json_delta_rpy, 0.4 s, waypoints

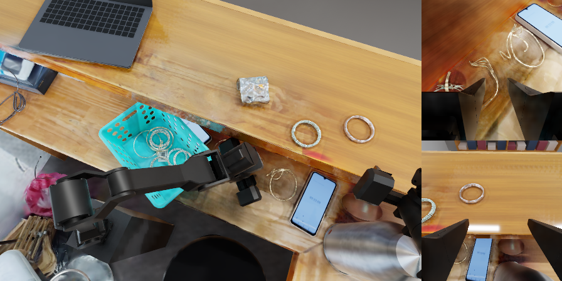R 351 -307 285, 77 1 -64, 2 -100 0, 86. L 323 -42 46, 42 -48 -77, -76 -66 0, 31. Camera 115 3 779, 32 13 -94, 38 -93 0

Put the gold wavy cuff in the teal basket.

{"right": {"position": {"x": 0.0, "y": 0.2, "z": 0.2}, "rotation": {"roll": 0.0, "pitch": -0.1, "yaw": 0.1}}, "left": {"position": {"x": -0.7, "y": -3.0, "z": -2.1}, "rotation": {"roll": 0.1, "pitch": -0.2, "yaw": 0.1}, "grip": 0.36}}
